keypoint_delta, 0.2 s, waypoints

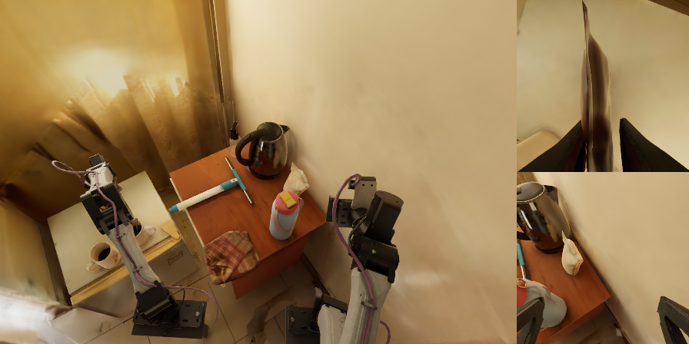R 258 690 356, 1 57 82, 100 2 -3, 90. L -615 1075 535, -42 90 -8, 43 27 86, 26. Camera 1000, 2 84 54, 100 -2 0

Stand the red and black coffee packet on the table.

R500500500 L501472499490493477512507521
